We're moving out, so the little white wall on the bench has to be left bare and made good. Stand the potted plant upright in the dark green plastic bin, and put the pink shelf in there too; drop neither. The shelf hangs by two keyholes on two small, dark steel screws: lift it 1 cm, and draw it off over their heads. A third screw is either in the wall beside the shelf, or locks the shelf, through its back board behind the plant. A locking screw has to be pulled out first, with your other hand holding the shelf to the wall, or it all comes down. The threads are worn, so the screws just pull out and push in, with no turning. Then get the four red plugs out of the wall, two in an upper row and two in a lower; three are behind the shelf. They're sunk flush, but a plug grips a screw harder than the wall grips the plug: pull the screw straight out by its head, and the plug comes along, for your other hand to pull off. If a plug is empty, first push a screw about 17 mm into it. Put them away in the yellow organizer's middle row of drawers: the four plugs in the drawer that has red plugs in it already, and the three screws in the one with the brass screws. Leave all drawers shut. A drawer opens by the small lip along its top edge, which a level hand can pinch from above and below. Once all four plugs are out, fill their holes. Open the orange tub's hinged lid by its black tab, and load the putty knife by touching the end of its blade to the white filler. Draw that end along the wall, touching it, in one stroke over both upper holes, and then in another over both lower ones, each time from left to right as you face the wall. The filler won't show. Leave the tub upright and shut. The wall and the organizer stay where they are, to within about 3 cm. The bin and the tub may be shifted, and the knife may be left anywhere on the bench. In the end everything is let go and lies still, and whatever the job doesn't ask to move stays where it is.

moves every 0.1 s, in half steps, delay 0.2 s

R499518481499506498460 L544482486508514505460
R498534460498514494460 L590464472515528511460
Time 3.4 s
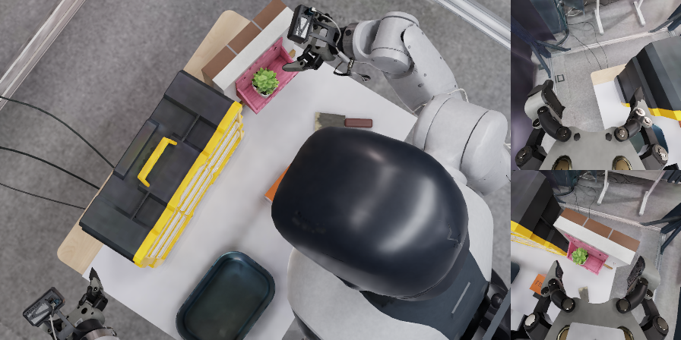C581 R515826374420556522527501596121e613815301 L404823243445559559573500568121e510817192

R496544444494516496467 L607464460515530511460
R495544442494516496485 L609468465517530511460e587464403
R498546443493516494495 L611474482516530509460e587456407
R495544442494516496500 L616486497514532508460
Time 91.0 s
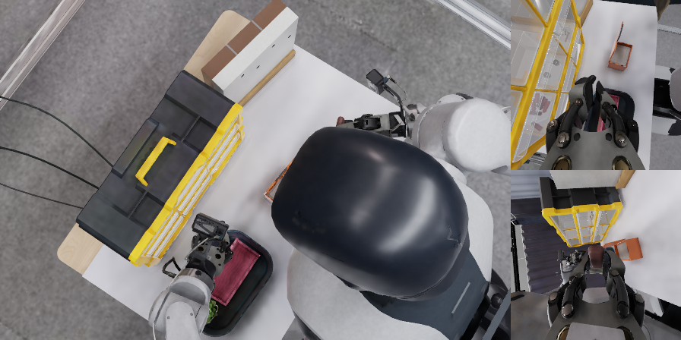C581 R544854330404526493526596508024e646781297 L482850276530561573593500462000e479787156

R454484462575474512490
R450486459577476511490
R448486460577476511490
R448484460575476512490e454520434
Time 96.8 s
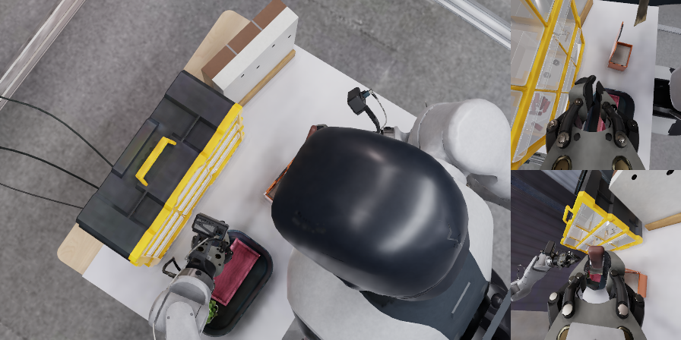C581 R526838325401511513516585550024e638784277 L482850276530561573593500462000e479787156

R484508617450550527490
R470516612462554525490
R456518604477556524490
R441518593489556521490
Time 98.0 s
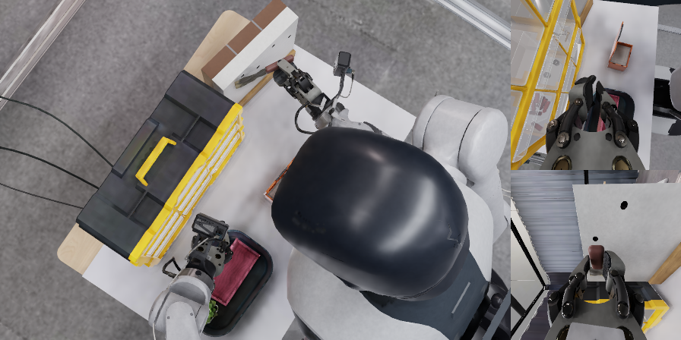C581 R511847369434500575500600500024e607811276 L482850276530561573593500462000e479787156

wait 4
R515496518
R530498534
R540500543
R539502541
R539504541
R541504540
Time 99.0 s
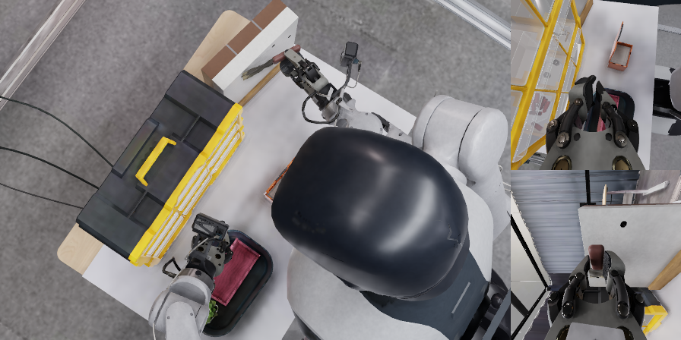C581 R516845376434499575499600500024e609811279 L482850276530561573593500462000e479787156

R541504540
R541506540
R541506540
R541506540
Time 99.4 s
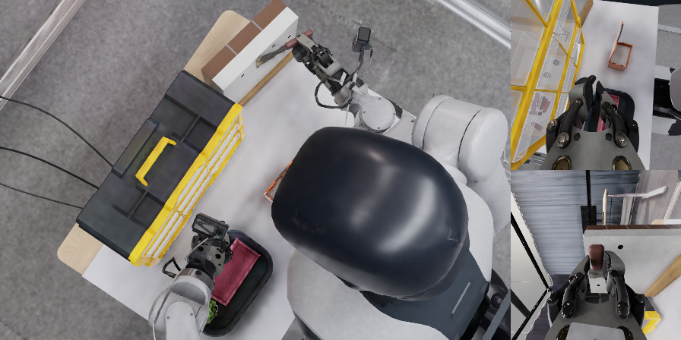C581 R523845385434499575499600501024e613811283 L482850276530561573593500462000e479787156

R541504540
R541504540
R541504540
R541506540
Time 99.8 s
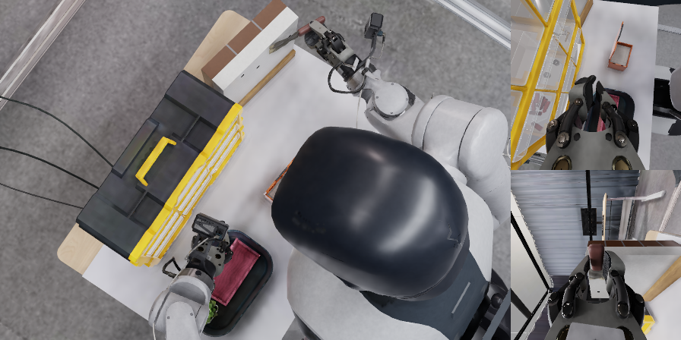C581 R531845393434499575499600501024e616811288 L482850276530561573593500462000e479787156

R542508520
R544510503
R507524463499506498490
R473536433499512498490
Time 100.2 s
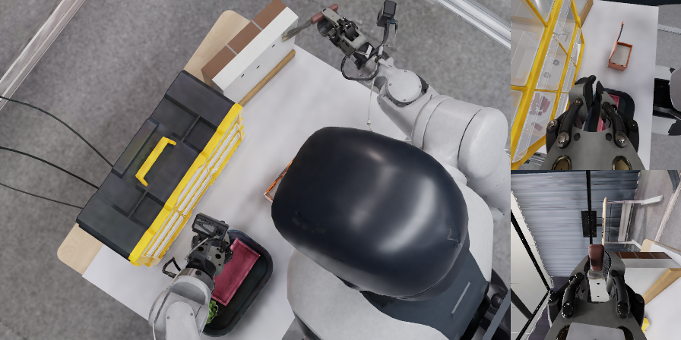C581 R537845399435499576499600501024e618811292 L482850276530561573593500462000e479787156

R438544410496514501490e432512421
R430540411497518503490e420512423
R429538420497518503490
R434536429497516503490
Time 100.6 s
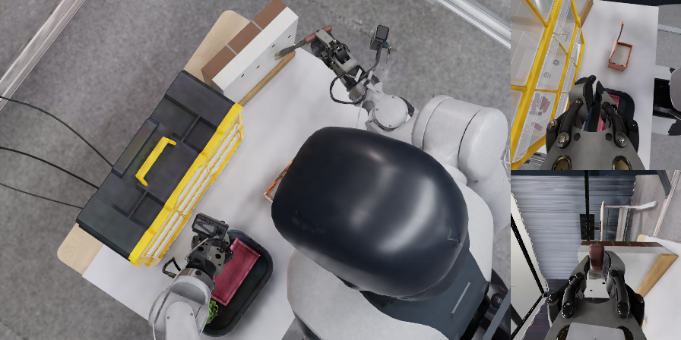C581 R532851387441499581501600502024e611811282 L482850276530561573593500462000e479787156

R454522468497508503490
R467512498e495512521
R489502511e512508525
R494500502
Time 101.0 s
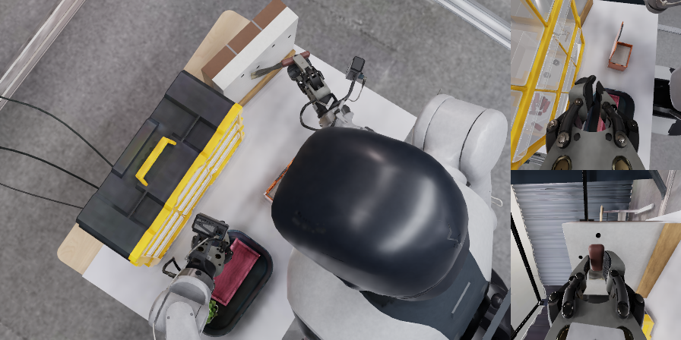C581 R521856377448499586499600501024e600813274 L482850276530561573593500462000e479787156

R497500497
R497502497
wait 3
R512502515 L516510524494502502500
R527502532 L528520547489504504500
R540500543 L539518562489506504500
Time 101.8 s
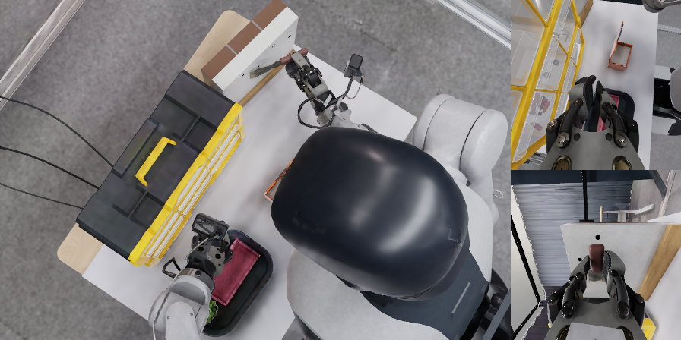C581 R521857378448499586499600501024e601814277 L482850276530561573593500462000e479787156

R540500545 L536518561489506504500
R540502543 L536518561491506505500
R542502542 L536520561491504505500
R542504542 L536522561489504504500
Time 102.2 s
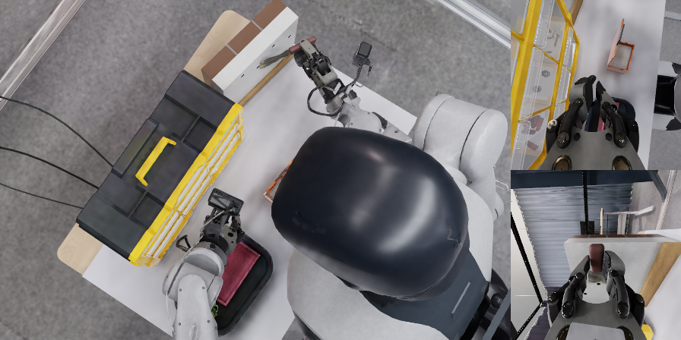C581 R527856386448499585498600501024e604815282 L489856287529570565591500459000e479797169

R542504542 L536522561489506504500
R541504540 L536520561489506506500
R541502540500502496490 L536522561488506507500e520534582
R542502542 L538520561488506507500e524530585
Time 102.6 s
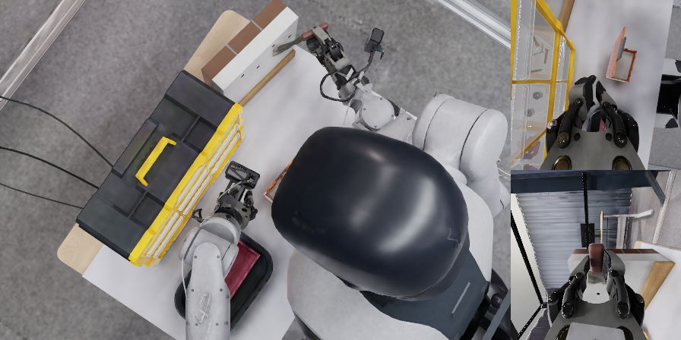C581 R534856394448499585499600501024e608815287 L496861299528576558590500456000e480805184

R542502542 L539520562489504504500
R542504542 L533518554491504504500
R540502543 L528516547491504504500
R525500527 L518512532495504504500
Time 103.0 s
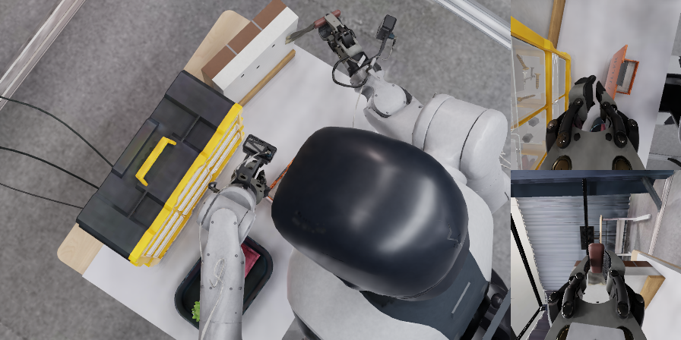C581 R541857402449499586500600501024e611815291 L503866310527582550588500453000e484810199

R511500511 L513506523497502503500
L504504509
L502498506
hold
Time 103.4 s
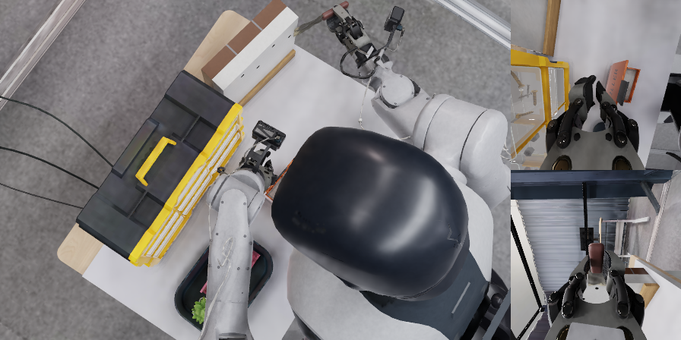C581 R545857407449500586501600501024e612815294 L506868316526585546587500452000e485811208

hold
R523500476496498501490 L520508486500510500500
R546502453493498503490 L540514470502520499500
R554514435463500510490 L551516459502518499500
R544520430437498515490 L551512455500510500500
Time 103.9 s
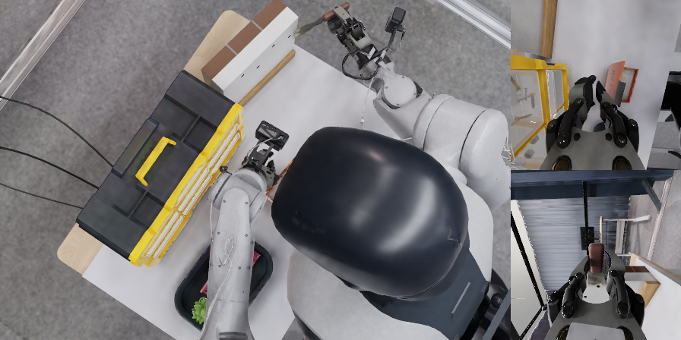C581 R547856404448500585499600500024e614813292 L508869314528585545585500447000e485811207

R534512425429496521490 L552516457
R534512427425496522490 L551520459
R533512428423496523490 L549530460
R534510432424496520490e529458474 L546538463
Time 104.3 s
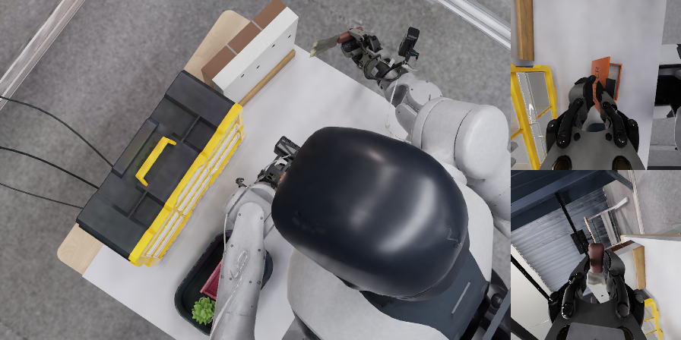C581 R555861390444531577486588455024e625803283 L518872306530585544582501442000e487812201

R532520432428502508490e510474477 L535542469
R531528435434510495490 L529544474
R521540432440514476490 L517534483e520506490
R517550432444516459490 L510524488e517506494
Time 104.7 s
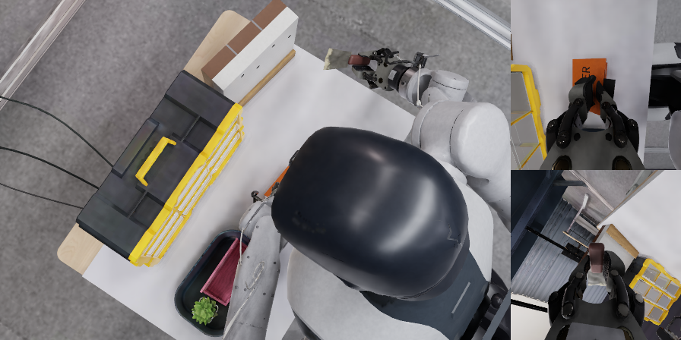C581 R560865378439558554478554419024e630796278 L525878301531584544581501442000e490813197

R502552433447518451490 L505510496
R497558429449520444490 L504502499
R494564427448520441490e433572555
R491568424446518441490e433572577
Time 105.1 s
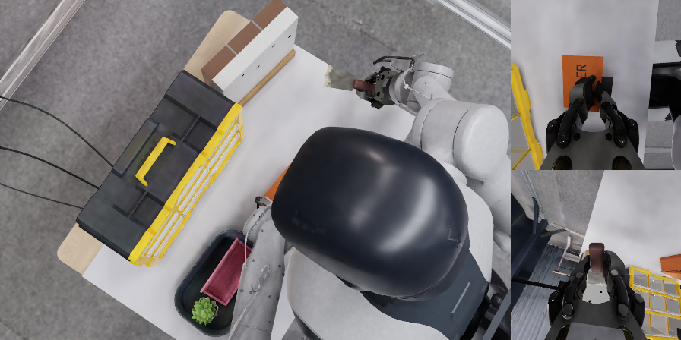C581 R566878362469591527476520405024e621803277 L527883298531585544581500442000e493814195

R492576450464508460490e452550565
R485576482484502485490e471528541
R498562494494500496490
R499542498
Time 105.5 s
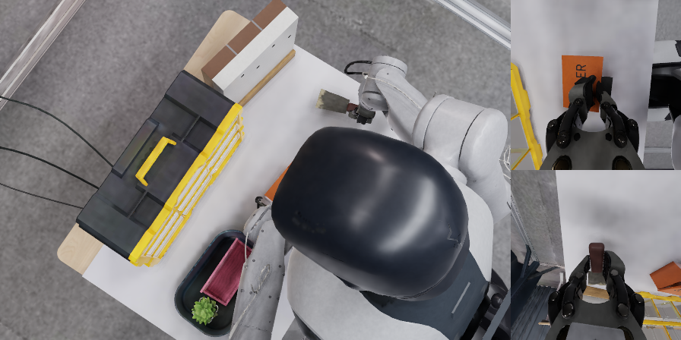C581 R566891351500600501470501405024e611813286 L527883298531585544581500442000e493814195

R501522497
R502508499
R500500500499500498517
R500500500500500500517
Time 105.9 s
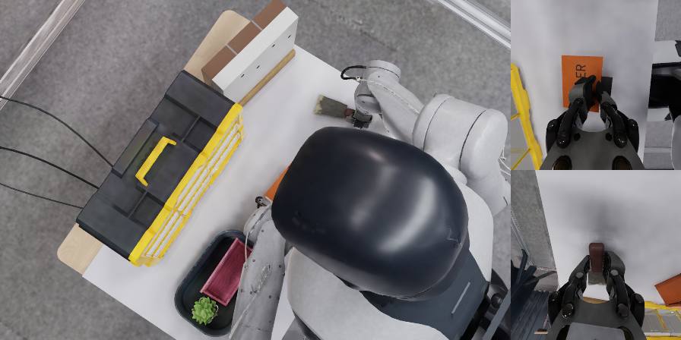C581 R566899350501600500470500405023e610815289 L527883298531585544581500442000e493814195

R500500500500500500515
hold
R504500499
hold
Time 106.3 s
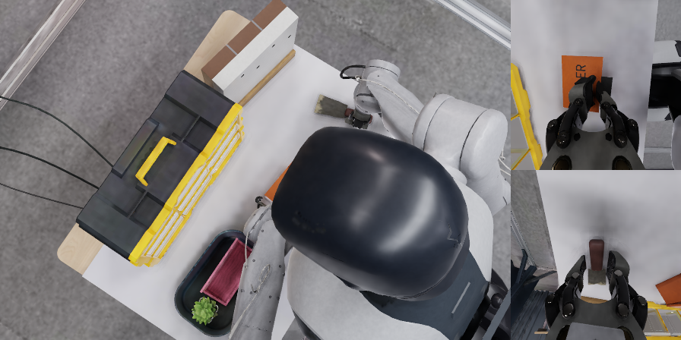C581 R565899350501600500470500405039e609815289 L527883298531585544581500442000e493814195

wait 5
L500504500
L500508500
L500512500
L499512498
L501512497
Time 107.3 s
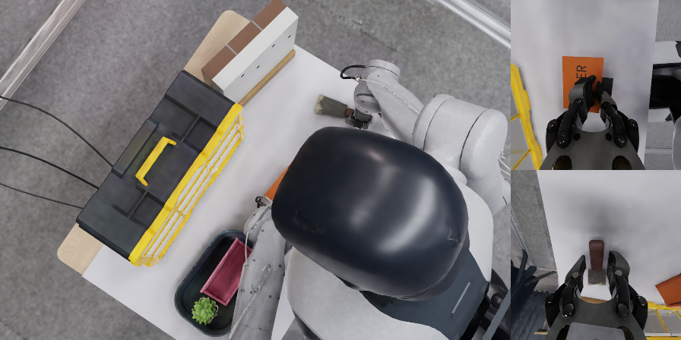C581 R565899350501600500470500405039e609815289 L527883299531584544582500442000e493814195

L501512497
L501514497
L501514497
L501512497
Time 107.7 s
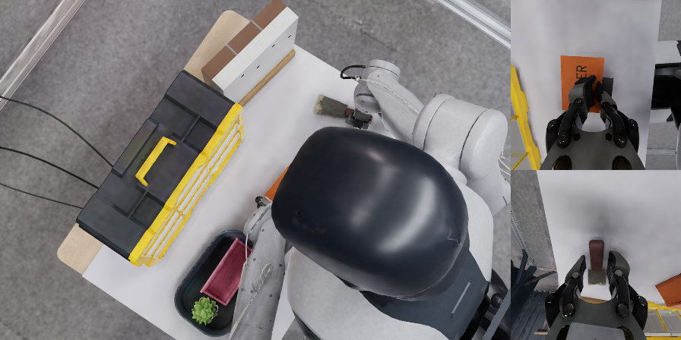C581 R565899350501600500470500405039e609815289 L527885299531584544581500442000e493814195

L498516494
L500500500500500500500
L500500500
hold
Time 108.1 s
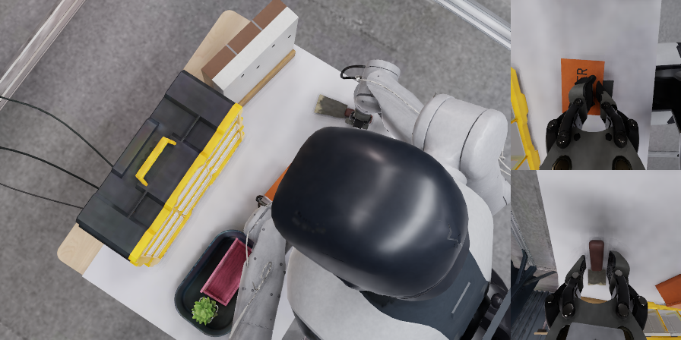C581 R565899350501600500470500405039e609815289 L528885300532583545581501442000e494814196

hold
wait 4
R500468500 L495470491502500499540
R500436500 L488438485502500499540
R497414503503500501516 L469412475507502495529
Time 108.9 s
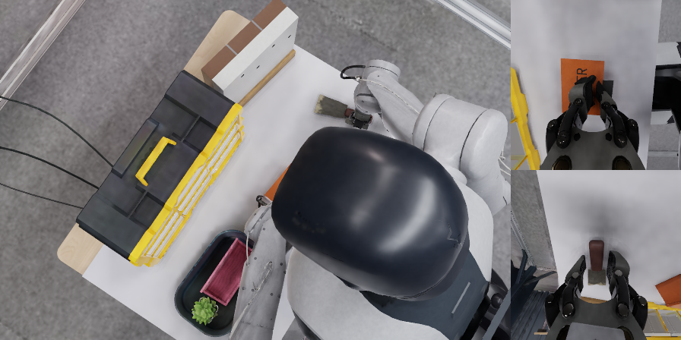C581 R565899350501600500470500405039e609815289 L528885300531584545581501442000e494814196

R498408505503500501516 L457404465512504491510
R497412508503500501510e644428644 L447416460512502493500
R514420514504492494500e629412659 L451422465512502493500
R511446513504492494500 L467446476509502495500
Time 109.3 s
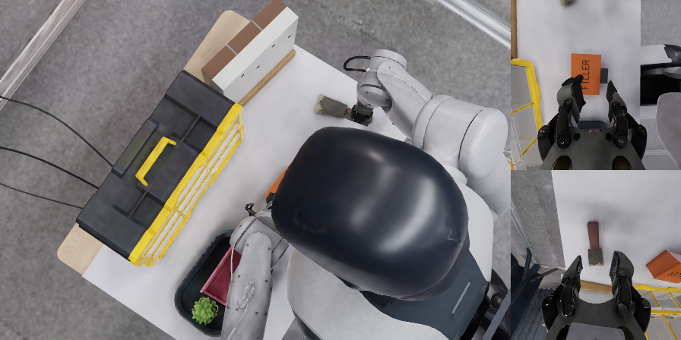C581 R564881350499600498466498406053e618811294 L522868293536580548580499440039e488810186

R508466510503494497500 L475464486e495488474
R503484501e516478530 L489482493e504496488
R501494504e510486522 L496492500
hold
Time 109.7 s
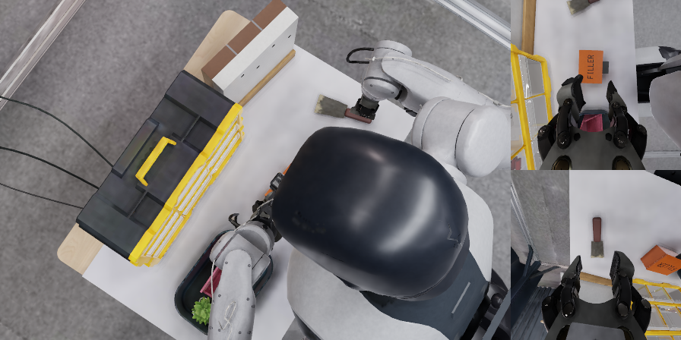C581 R565872351501600499469500405054e632800312 L517859289539577551580500439039e484806179

hold
hold
hold
hold
hold
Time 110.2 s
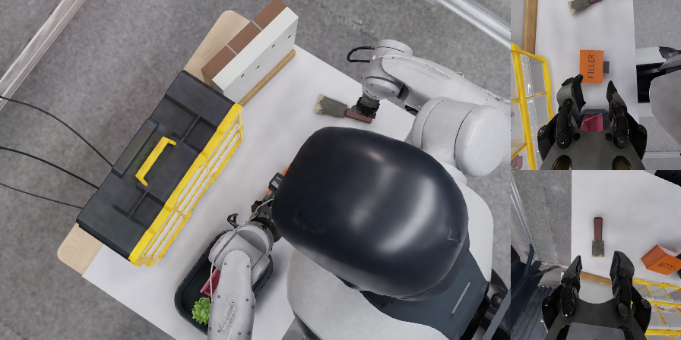C581 R565871351501600500469500405054e634798315 L516858289539577551580500440039e484806178

hold
hold
hold
hold
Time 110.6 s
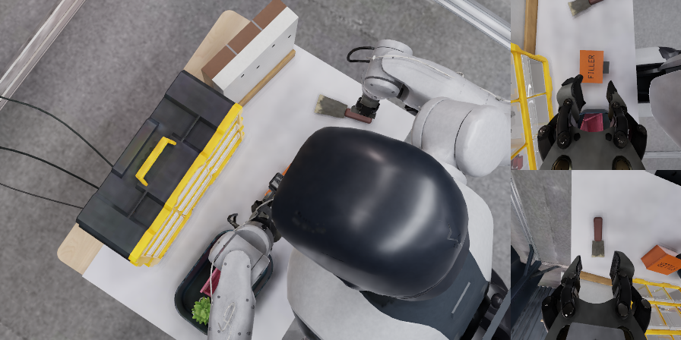C581 R565871351501600500469500405054e634798315 L516858289539576551580500440039e484806178

hold
hold
hold
hold
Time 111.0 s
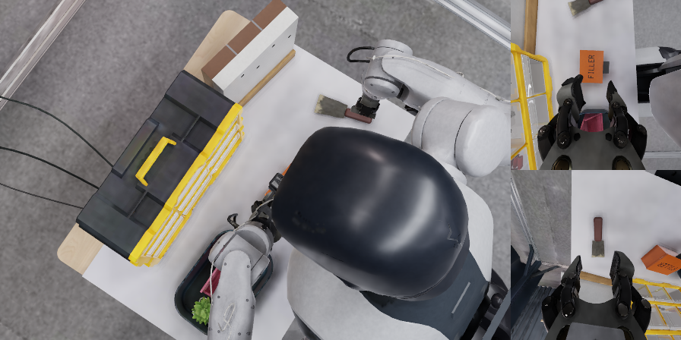C581 R565871351501600500469500405054e634798315 L516858289539577551580500440039e484806178

hold
hold
hold
hold
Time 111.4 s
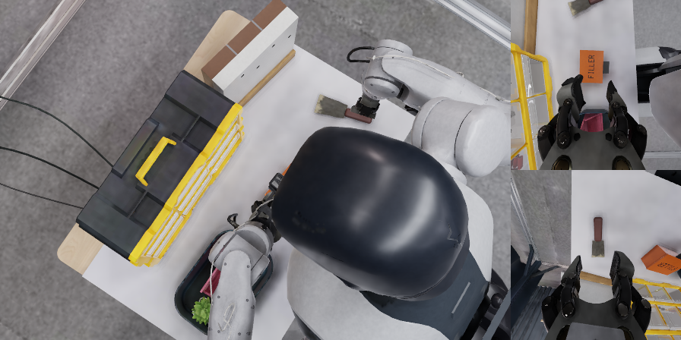C581 R565871351501600500469500405054e634798315 L516858289539577551580500440039e484806178

done
